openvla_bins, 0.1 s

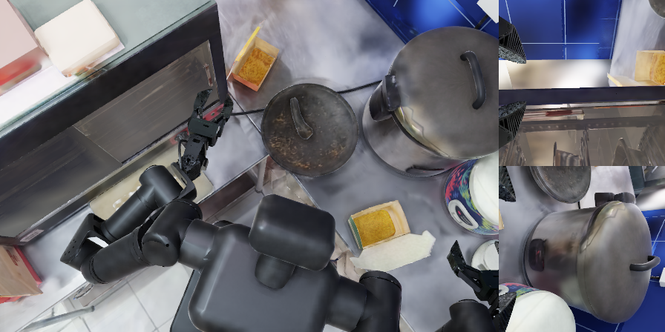R 566 180 998, 4 -67 75, 100 2 -4, 95. L -88 -215 1144, 28 -87 41, -96 -28 4, 45. Camera 1428, 0 -24 -97

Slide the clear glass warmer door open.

128 128 128 128 128 128 255 127 128 128 130 125 114 100
